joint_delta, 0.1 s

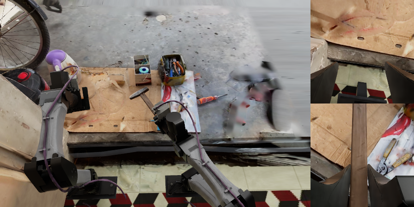R joints 29 50 33 -10 1 -10, 272 -93 162, 79 41 -45, 53 -83 17, 26. L joints 10 82 81 -61 0 0, 310 288 204, 48 9 -87, 19 -98 0, 76. Camera -105 -46 946, 51 -2 -86, -2 -100 2

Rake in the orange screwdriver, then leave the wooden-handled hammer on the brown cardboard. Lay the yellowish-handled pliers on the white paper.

R587653516612575594474 L500500500500500500501
